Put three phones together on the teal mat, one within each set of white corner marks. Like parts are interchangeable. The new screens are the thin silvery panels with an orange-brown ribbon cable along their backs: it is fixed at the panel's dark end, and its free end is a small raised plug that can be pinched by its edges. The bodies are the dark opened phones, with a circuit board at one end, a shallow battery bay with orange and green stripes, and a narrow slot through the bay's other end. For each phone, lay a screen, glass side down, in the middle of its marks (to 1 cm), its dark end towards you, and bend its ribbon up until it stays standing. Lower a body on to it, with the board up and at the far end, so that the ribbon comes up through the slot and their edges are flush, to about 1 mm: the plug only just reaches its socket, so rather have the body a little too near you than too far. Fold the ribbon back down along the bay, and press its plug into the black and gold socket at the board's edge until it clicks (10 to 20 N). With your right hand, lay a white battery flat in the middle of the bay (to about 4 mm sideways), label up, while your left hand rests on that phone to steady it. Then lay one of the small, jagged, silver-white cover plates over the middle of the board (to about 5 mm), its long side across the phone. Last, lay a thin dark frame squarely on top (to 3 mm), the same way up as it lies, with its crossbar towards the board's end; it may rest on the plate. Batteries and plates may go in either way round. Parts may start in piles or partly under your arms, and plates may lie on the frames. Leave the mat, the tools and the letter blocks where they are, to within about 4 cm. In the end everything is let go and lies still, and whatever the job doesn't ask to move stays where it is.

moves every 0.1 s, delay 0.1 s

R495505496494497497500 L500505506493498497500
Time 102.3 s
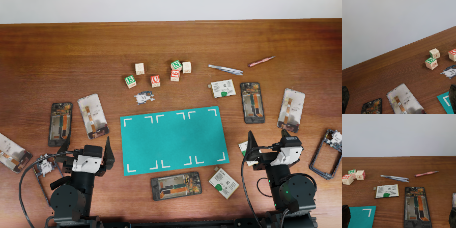C570 R572683309491513599599507508092 L453681305502508600594533496093

R490509491487493493500 L500510513486496495500
R486503488485491491500 L496511517481493493500
R482488489489489491500 L490501519483489492500
R482486490490488491500 L487496520485487492500
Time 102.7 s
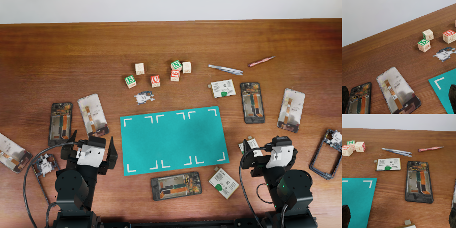C570 R569693305487535593599502513092 L453689308501529596596528491093

R485490490489489491500 L488496521485487491500
R485491490488490491500 L486498522485486491500
R484491491488490491500 L485500522484485491500
R485491492488490491495 L486500522484485491500
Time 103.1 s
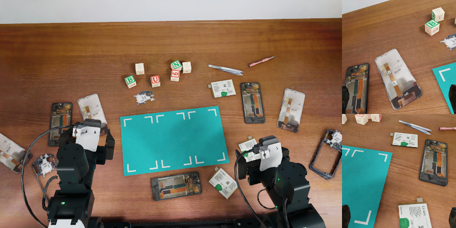C570 R564697300480555581596496527092 L450693313493551586598519496093

R488493494489492490495 L488500523485486491500
R488493494489492491495 L489499525486486491500
R487494495488492491500 L488500525485487492500
R487493496488492491500 L488500526485487492500
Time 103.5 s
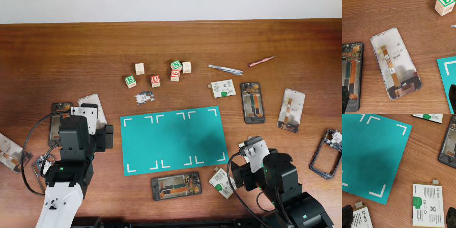C570 R559701294478574564591492540086 L448699318489573568599511504093

R486494496488492491500 L489500527485487492500
R485495497488492492500 L490502527485487492500
R484496497488492492500 L490502528486487492500
R483496497488492492500 L491503528486487492500
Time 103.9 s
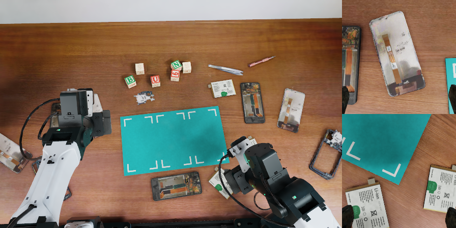C570 R555705290483588543585491552086 L445703324488588547599507513093

R482497497488492493500 L491505528485487491500
R482498497487492493500 L492507528485488491500
R481499497487492494500 L492508529485488491500
R479501497486492495495 L493509529485488491500
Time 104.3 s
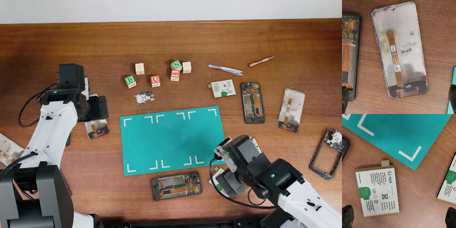C570 R553708286491597524579492561086 L442706329490596526597504522093

R479502497487492496495 L494510528487489491500
R481499499491494498500 L496507523491491493500
R483500502495495501500 L497508517495493495495
R485500504498497502500 L498507514498494497495
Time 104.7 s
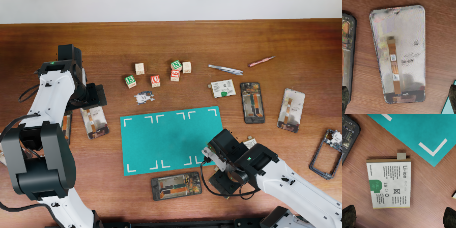C570 R549712282500600505573496568082 L440711336496600505595502531092

R488502503499497502500 L498509510498495497500
R487501504500497502500 L498509508498496497500
R488501505500497502500 L498508508498496497500
R489502504499498502500 L498507509499496498500
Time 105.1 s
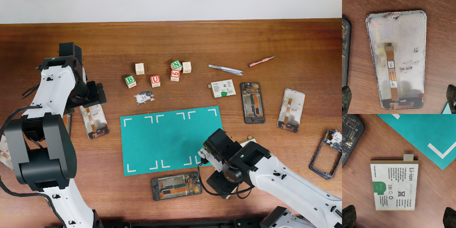C570 R548715282502600501572498570082 L440714337498600502594502534088

R489503504500498502500 L498507509499496498500
R489501504500498503500 L498506508499497498500
R490499504500498503500 L498504507500497498500
R491498504501499503500 L498502506500497499500
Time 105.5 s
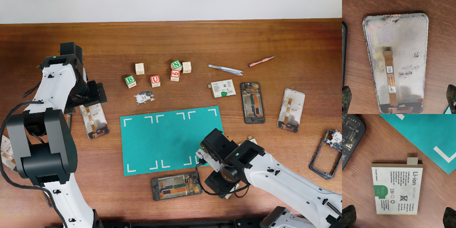C570 R547717281503600499571499571081 L440716338499600500594501535088

R491497504501499503500 L498500506
R492497504502499503500 L498500506
R492496504502499503500 L498500506
R493497504 L498501505
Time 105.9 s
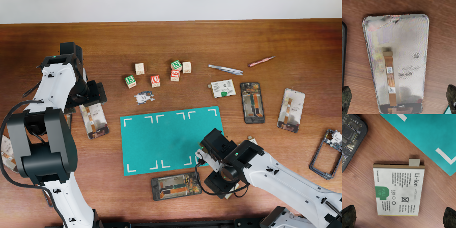C570 R547717281502600499570499571081 L440716338499600499593501536088

R495497503 L498501504
R496497504 L499501502
R497497503
R497497503
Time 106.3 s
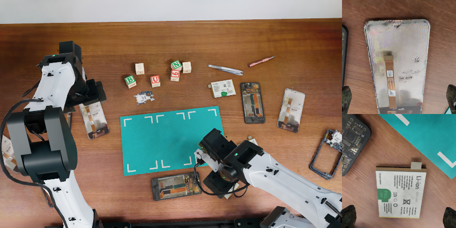C570 R546717282501600499570500571081 L439717339499600499593501537088

R498498502
R499498501
hold
hold
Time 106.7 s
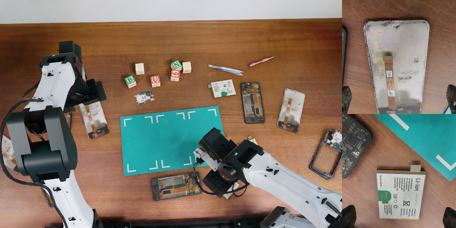C570 R545716282500600500570500571081 L440717339499600500593501537088

L500510497
L500517495499500499500
L501523490497500499500
L501526486495500499500
L502521487495500499500
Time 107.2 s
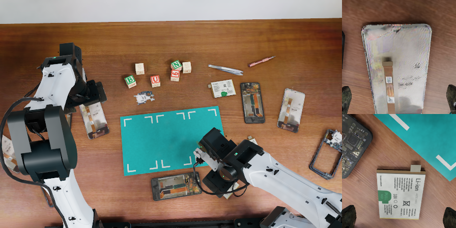C570 R545716282500600500570500571081 L439720340500600500593500538088

L501517492498500500500
L500514497
L500513497500500500500
L500513497
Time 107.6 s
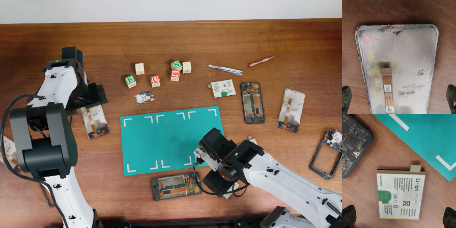C570 R545716282500600500570500571081 L439723339500600500593500538088

L500514495
L501515493
L501513492
L501510492
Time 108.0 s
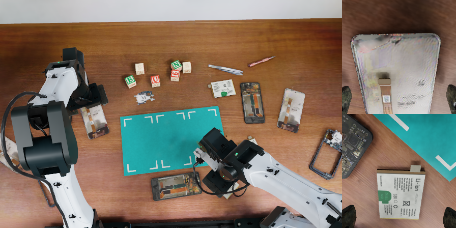C570 R545716282500600500570500571081 L439726341500600501592500538088

L501509492
L501508493
L501507493
L501507492
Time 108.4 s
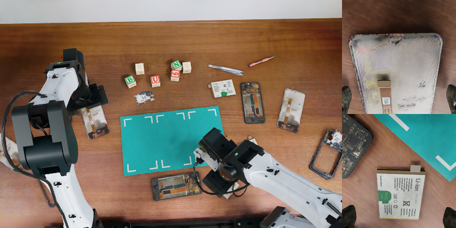C570 R545716282500600500570500571081 L439727340500600501592500538088

L501506493
L500503496
L500502497
L500502497
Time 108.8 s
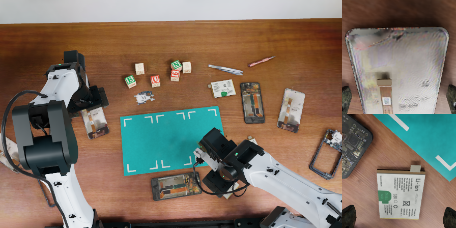C570 R545716282500600500570500571081 L439728339500600500592500538088

L500502497500500500475
L500502497500500500475
L501502497499500500488
L501502496499500500492
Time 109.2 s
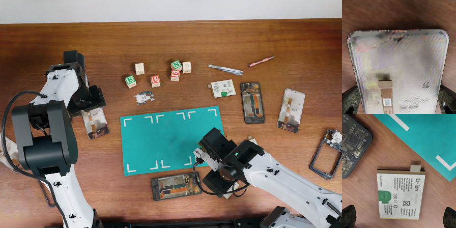C570 R545716282500600500570500571081 L439728340500600500592500538071

L501502496499500500492
L501502496499500500492
L500481508505500501490
L498459519511500501490
L509451511509502501490
L521442504506504501490
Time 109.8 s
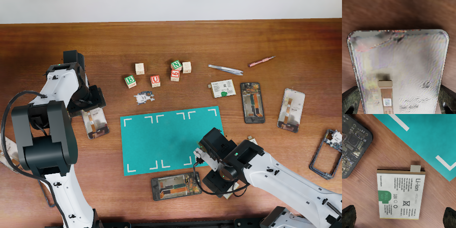C570 R545716282500600500570500571081 L439726339500600501592500538071

L528455495504505501490
L533473492504506500490
L533489482500506500490
L525495481499504500490
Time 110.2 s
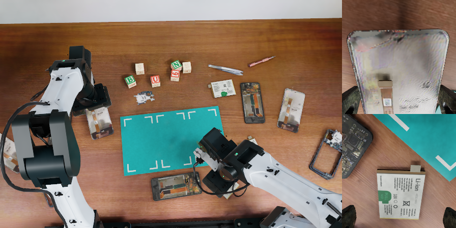C570 R545716282500600500570500571081 L447718335500600499594500534071

L528491484501504500490
L534484487504505500490
L539481487506507500490
L542482487506507500490
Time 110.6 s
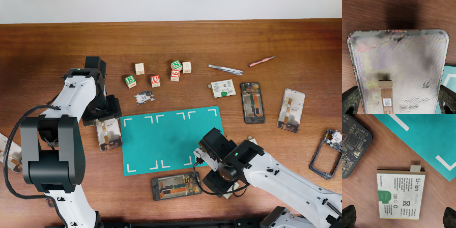C570 R545716282500600500570500571081 L456720327500600494596502528071

L541484485506506500490
L538486486505505500490
L536487487505505500490
L533487490505504500490
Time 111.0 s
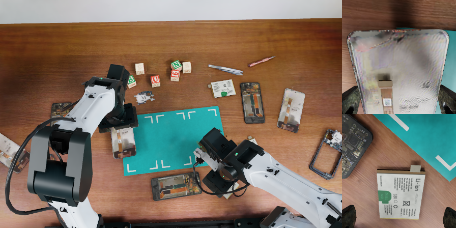C570 R545716282500600500570500571081 L468719321500600495598502520071

L529487492505504500490
L525487494505503499490
L517487498505502499490
L513491499505501499490
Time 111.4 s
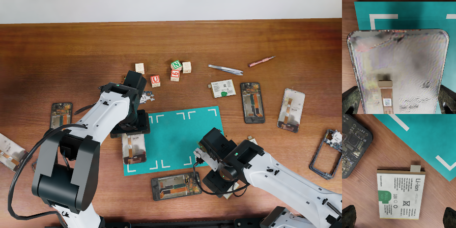C570 R545716282500600500570500571081 L477719316499600495599502516071

L511494500505501499490
L511495500504502499490
L511495500504502499490
L511495501504502500490
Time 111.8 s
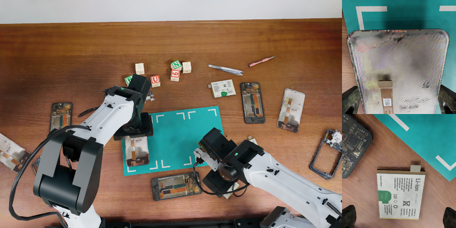C570 R545716282500600500570500571081 L479721315499600496599501515071

L510497499504502500490
L510498500504502500490
L508497500503501500490
L507494501503501500490
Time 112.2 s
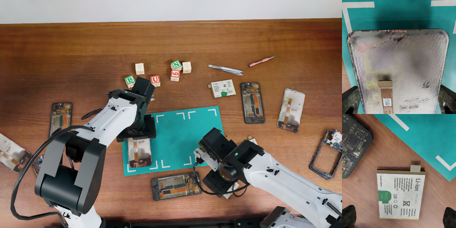C570 R545716282500600500570500571081 L481722315499600497599501514071

L506493502503501499490
L505493502503501499490
L505493502503501500490
L504492503503501500490
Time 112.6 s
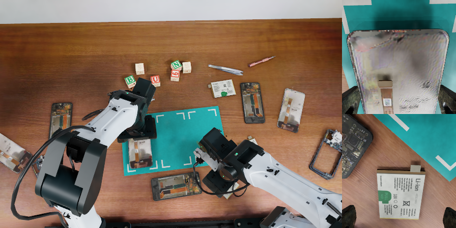C570 R545716282500600500570500571081 L481723314499600497599501514071

L504492503503501500490
L502493504
L501494504
L501495503
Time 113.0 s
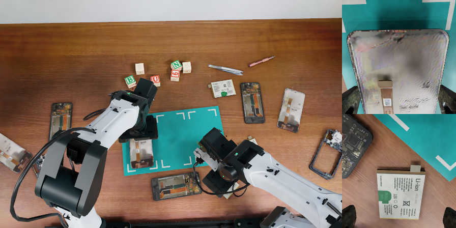C570 R545716282500600500570500571081 L482722314500600498599500513071

L500497503
L500498503
L499498503
L500498502
L500498502
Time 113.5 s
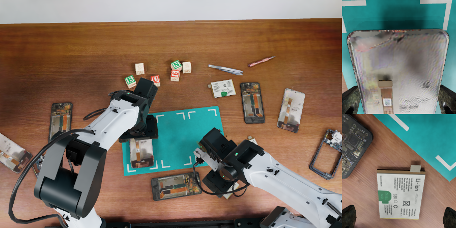C570 R545716282500600500570500571081 L482721314500600499599500513071

L500498502
L500498502
L500499502
hold
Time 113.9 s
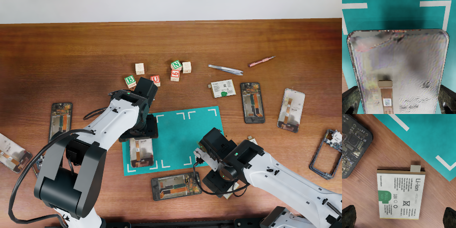C570 R545716282500600500570500571081 L482721315500600499599501513071

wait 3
L497505501500499499490
L494509503500498499490
L493511503
L494514499
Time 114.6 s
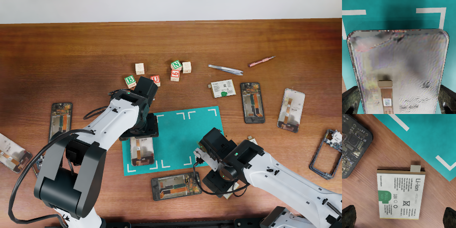C570 R545716282500600500570500571081 L483721316500600502599499514071

L496517495
L497519492497500500490
L496522490496500501490
L495524488494500501490
